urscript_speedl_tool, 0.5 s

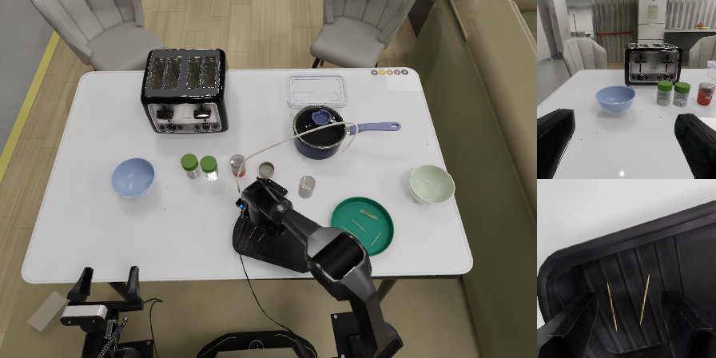R -14 946 330, 1 100 -2, 83 -1 -56, 51. L -352 790 162, -4 7 100, 100 5 4, 82. Camera 975, 1 89 45, 100 -1 0

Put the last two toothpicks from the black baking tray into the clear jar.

speedl(in_tool([0.000, 0.001, 0.021, 0.00, 0.00, 0.00]), a=5) # right
rq_move(97) # right
speedl(in_tool([0.000, 0.000, 0.000, 0.00, 0.00, 0.00]), a=5) # left
rq_move(0) # left
